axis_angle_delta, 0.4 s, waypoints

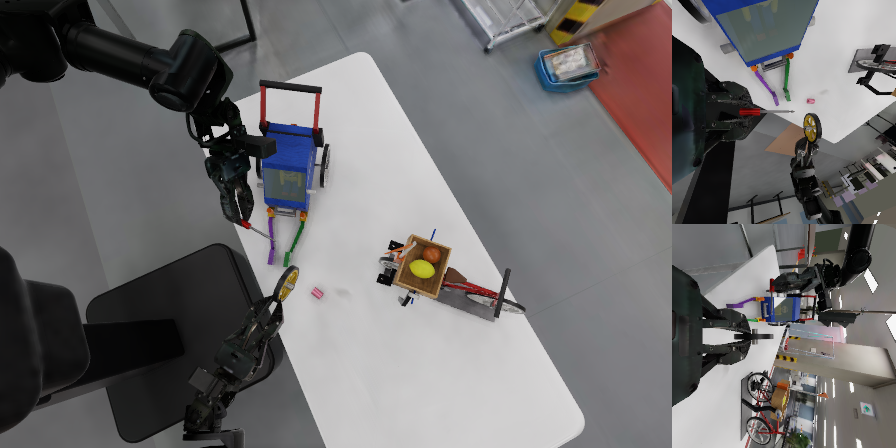R 331 -97 138, 79 58 -20, 60 -79 12, 12. L 327 114 127, -23 -67 -70, -68 -40 61, 16. Camera 449 -166 899, 10 22 -97, 91 -42 0

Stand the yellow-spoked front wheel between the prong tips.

right position: -3.5 0.3 -5.2; rotation: -0.28 0.62 0.73 23.0; gripper: 0.0
left position: -0.5 15.3 0.9; rotation: 0.57 -0.50 0.65 8.0; gripper: 0.0
